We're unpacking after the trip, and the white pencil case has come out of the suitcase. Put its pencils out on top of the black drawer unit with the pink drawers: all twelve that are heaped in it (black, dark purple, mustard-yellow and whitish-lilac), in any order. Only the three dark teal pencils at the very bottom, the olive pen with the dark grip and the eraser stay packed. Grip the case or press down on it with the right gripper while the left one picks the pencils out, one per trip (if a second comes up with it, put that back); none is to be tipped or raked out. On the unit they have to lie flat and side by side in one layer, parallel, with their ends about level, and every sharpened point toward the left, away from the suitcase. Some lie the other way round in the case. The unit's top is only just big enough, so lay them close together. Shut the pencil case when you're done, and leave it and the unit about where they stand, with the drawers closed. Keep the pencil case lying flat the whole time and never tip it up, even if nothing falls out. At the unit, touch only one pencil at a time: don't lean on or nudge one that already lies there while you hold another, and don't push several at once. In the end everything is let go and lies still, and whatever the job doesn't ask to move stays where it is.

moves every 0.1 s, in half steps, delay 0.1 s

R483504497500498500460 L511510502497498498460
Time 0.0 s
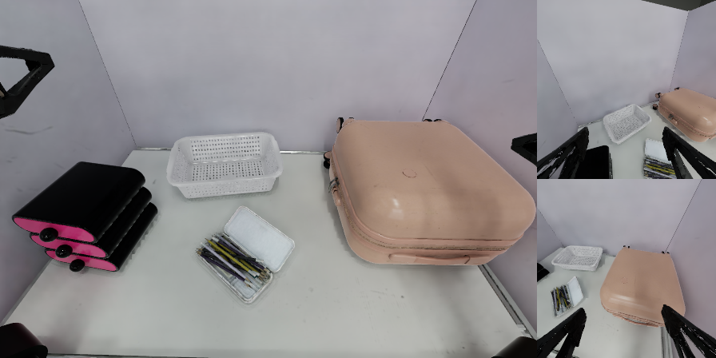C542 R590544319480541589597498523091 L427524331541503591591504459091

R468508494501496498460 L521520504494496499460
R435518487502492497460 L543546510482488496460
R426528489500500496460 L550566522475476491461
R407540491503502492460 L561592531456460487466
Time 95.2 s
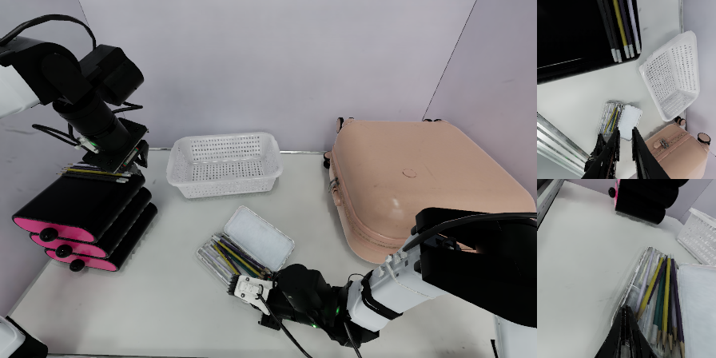C542 R487646316421548538526469591000 L442588352505595532541469586014

R502504501 L653548456472508511500
R502504501 L650560457471510512500
R503504499 L636586456471510512500
R501504498 L629606456469510511500
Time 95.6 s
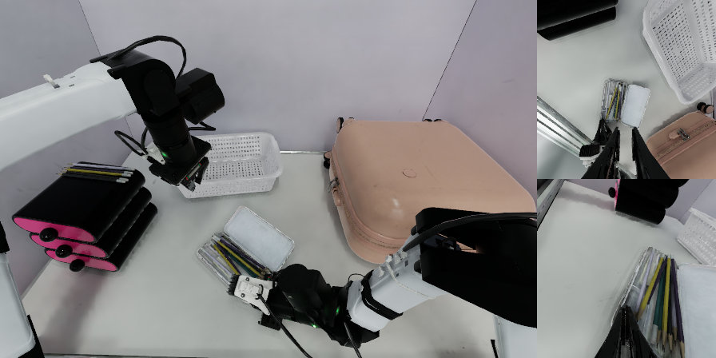C542 R487646316421548538526469591000 L468597348502598520552482583014

R502504501 L598636457471506512500
R502504501 L581650466478502510500
R502504501 L553650476484498507500
R502504501 L537650483490496505500
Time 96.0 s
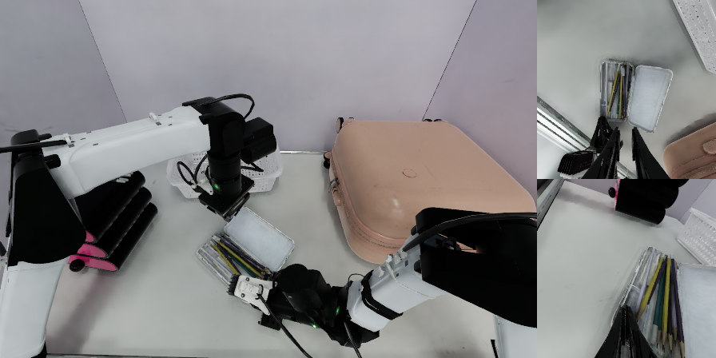C542 R487646316421548538526469591000 L482619342495600507558497581014

R502504501 L523630493493494503500
R502504501 L515612498496494502500
R502504501 L511580497497494501500
R501504498 L508560495
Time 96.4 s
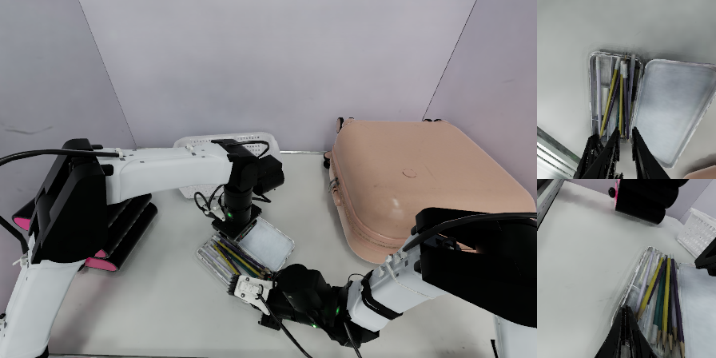C542 R487646316421548538526469591000 L483637343492600504558502582014

R501504498 L505536492
R503504499 L502524489
R502504501 L499516487496496502500
R502504501 L495516485495496504500
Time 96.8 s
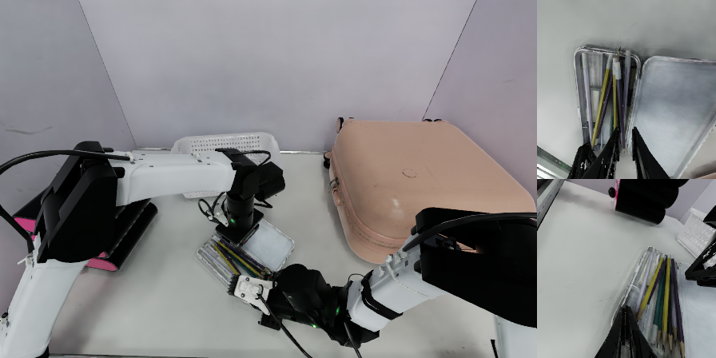C542 R487646316421548538526469591000 L485640344494600505558499582014

R502504501 L493516484494496506500
R503504499 L493516484494496506500
R503504499 L495516482494496506500
R502504501 L495512482495496504500
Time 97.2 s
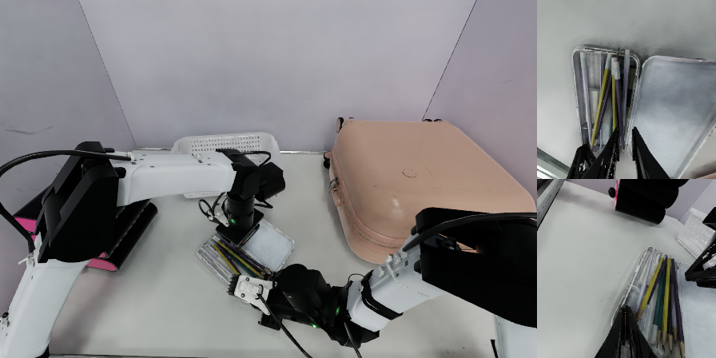C542 R487646316421548538526469591000 L485640344494600505558500582014

R502504501 L493510484495496504500
R502504501 L493510484495496504500
R503504499 L493510484495496504500
R502504501 L493510484495496504500
R502504501 L493510484495496504500
R503504499 L493510484495496504500
R502504501 L494508487495496504500
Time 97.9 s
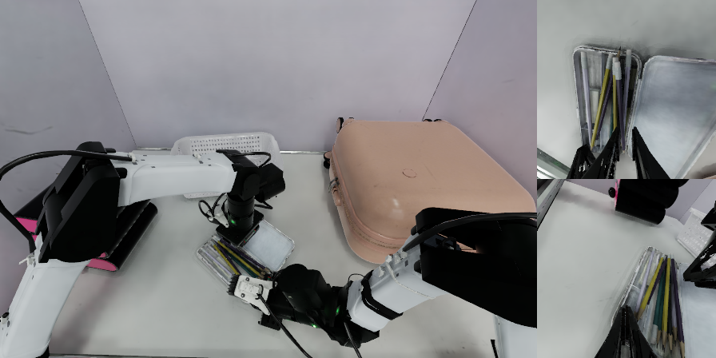C542 R487646316421548538526469591000 L484641343493600504557501582014

R502504501 L496506491
R502504501 L497504493
R502504501 L498502496
R503504499 L498502496
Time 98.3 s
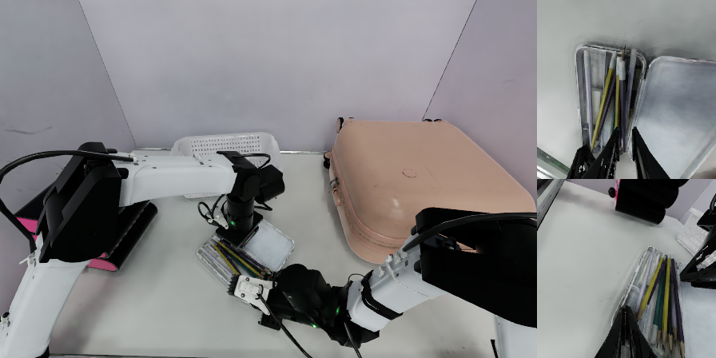C542 R487646316421548538526469591000 L484642343493600503556501583014

R503504499 L498502496
R502504501 L498502496
R502504501 L498502496
R503504499 L498502496
R503504499 L498502496
R502504501 L498502496
R502504501
R502504501
R502504501
R502504501
R503504499 L499504497
R503504499 L502510497
R502504501 L501512498
R503504499 L501514498
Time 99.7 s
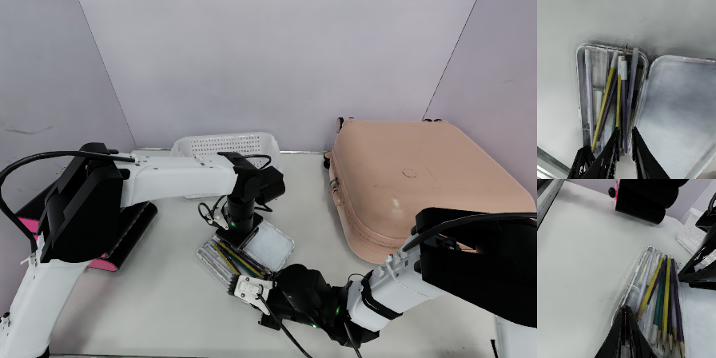C542 R487646316421548538526469591000 L484642342492600502556503583014

R502504501 L502510501
R502504501 L504504505
R502504501 L506502506
R502504501 L506502506
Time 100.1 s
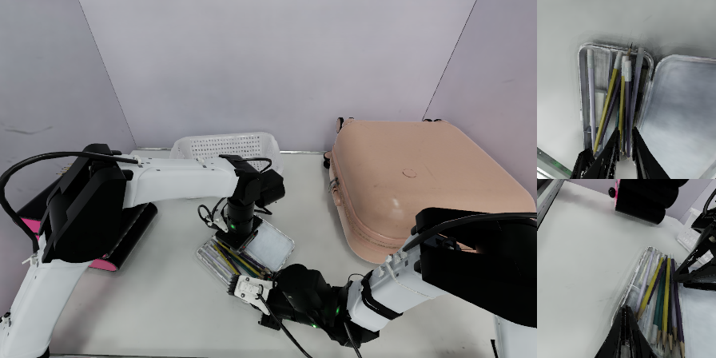C542 R487646316421548538526469591000 L483644341491600501556504583014

R502504501 L506502506
R503504499 L506500506
R502504501 L506500506
R502504501 L506500506
R502504501 L506500506
R502504501 L506500506
R503504499 L506500506
R502504501 L504500505
R502504501 L504500505
R503504499 L504500505
R502504501 L504500505
R502504501 L504500505
R502504501 L504500505
R502504501 L504500505
R502504501 L502498504
R502504501
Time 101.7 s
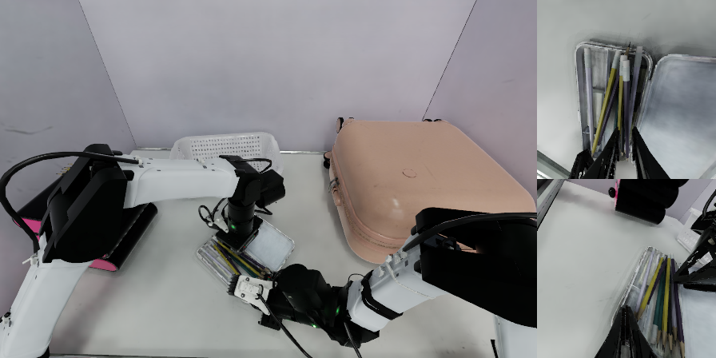C542 R487646316421548538526469591000 L484644342492600502556503583014

R503504499 L501504503
R503504499 L501510503
R502504501 L501514503
R502504501 L499514502
R502504501 L499512502
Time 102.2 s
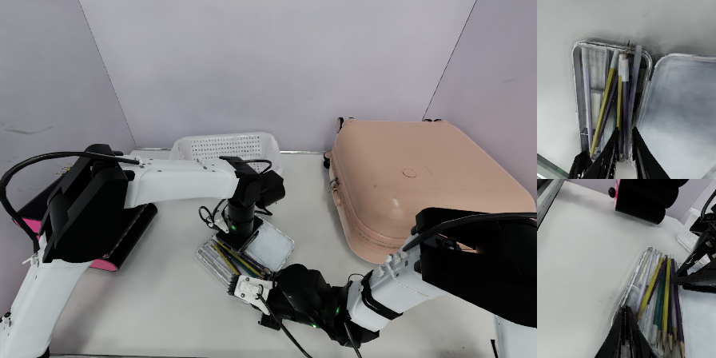C542 R487646316421548538526469591000 L484645342492600502556503583014

R502504501 L499510502
R502504501 L499506502
R502504501 L500504500
R502504501
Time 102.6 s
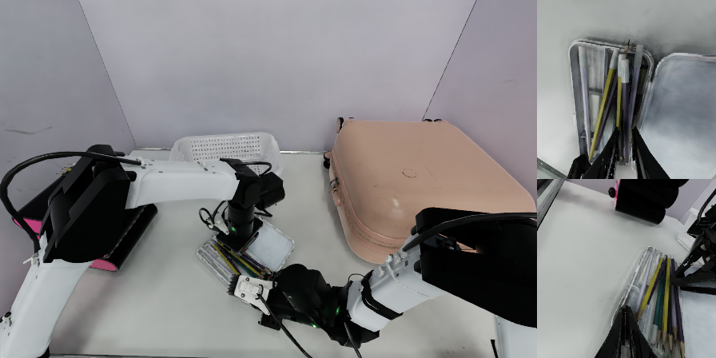C542 R487646316421548538526469591000 L484646342492600502556503583014

R502504501
R502504501
R502504501
R502504501
R502504501
R503504499
R502504501
R502504501
R502504501
R503504499
R503504499
R502504501
R502504501 L500502500
R502504501
R503504499 L500502500501500498487
R503504499 L502502501501500498487
R502504501 L502500501501500498495
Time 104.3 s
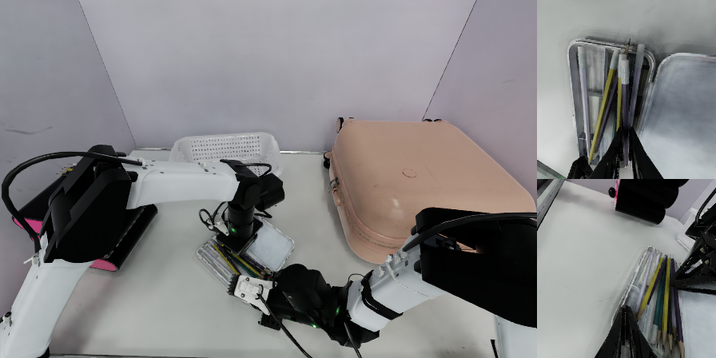C542 R487646316421548538526469591000 L484647342492600502556503583005

R502504501
R502504501
R502504501
R503504499
R503504499
R502504501 L505472503502500497496
R502504501 L507444507506500494496
R502504501 L508422505504500493496
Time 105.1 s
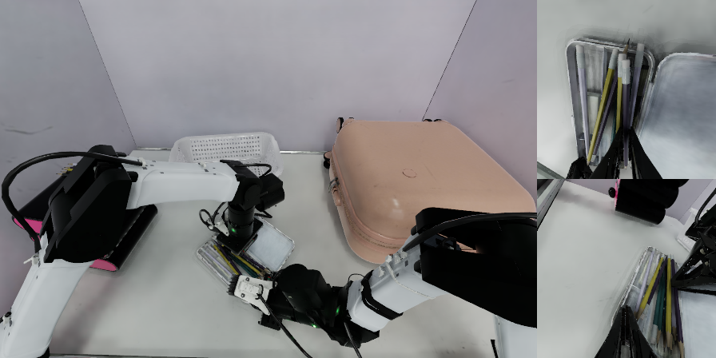C542 R487646316421548538526469591000 L484647342492600502556502583005

R503504499 L508402505506500494496
R502504501 L509380513507500493496
R502504501 L507368516506500494496
R502504501 L500376519506498494496
